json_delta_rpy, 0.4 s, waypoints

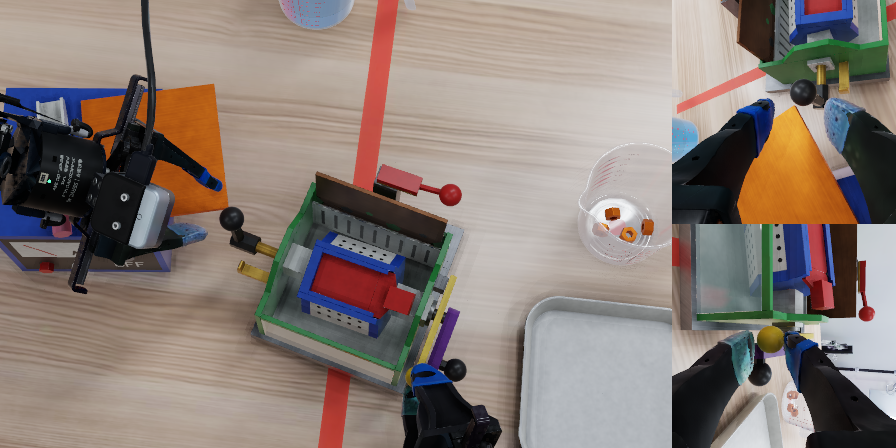R 225 -64 74, 87 38 -33, 39 -10 92, 18. L 326 118 129, 11 -79 -61, -88 21 -43, 33. Camera 57 -20 913, 33 4 -94, 13 -99 0

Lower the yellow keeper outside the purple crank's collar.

{"right": {"position": {"x": -2.2, "y": 1.7, "z": -10.0}, "rotation": {"roll": -0.9, "pitch": -0.9, "yaw": 0.6}}, "left": {"position": {"x": 1.0, "y": 0.9, "z": 0.0}, "rotation": {"roll": 0.8, "pitch": -0.2, "yaw": 0.1}, "grip": 0.35}}
